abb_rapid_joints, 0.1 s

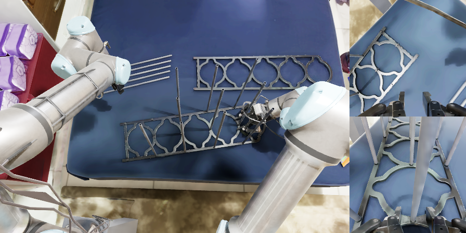R joints 66 -39 105 -127 -58 44, 537 -238 22, -17 65 -74, 97 25 0, 43. L joints 80 -61 99 -119 -102 26, 574 285 213, -19 -17 -97, 55 80 -25, 32. Camera 157 -40 1104, 34 9 -94, 11 -99 -5
T_ROB_R: MoveAbsJ [66.4,-39.2,105.2,-126.9,-58.1,43.6], vmax, fine, tool0;
T_ROB_R: g_MoveTo 42.9;
T_ROB_L: MoveAbsJ [80.0,-60.9,99.0,-118.5,-101.7,26.2], vmax, fine, tool0;
T_ROB_L: g_MoveTo 31.9;

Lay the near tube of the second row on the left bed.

T_ROB_R: g_MoveTo 41.7;
T_ROB_L: MoveAbsJ [72.8,-66.2,97.7,-103.2,-99.6,11.6], vmax, fine, tool0;
T_ROB_L: g_MoveTo 39.6;
